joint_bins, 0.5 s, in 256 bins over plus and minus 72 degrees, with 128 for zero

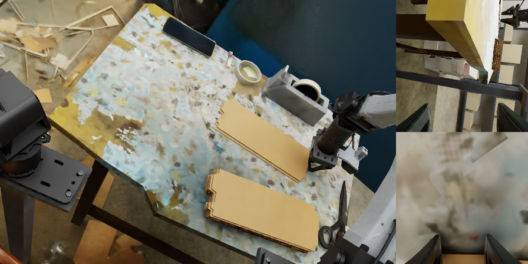R joints -7 145 86 -30 15 88, 411 -361 14, -1 -26 -97, -100 7 -1, 38. L joints 74 168 58 -48 36 76, 112 297 3, 36 -88 -31, 12 -28 95, 55. Camera -211 135 726, 59 -16 -79, 28 -88 39

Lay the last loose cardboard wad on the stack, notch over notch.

136 130 132 125 128 129 101 128 128 128 128 128 128 142
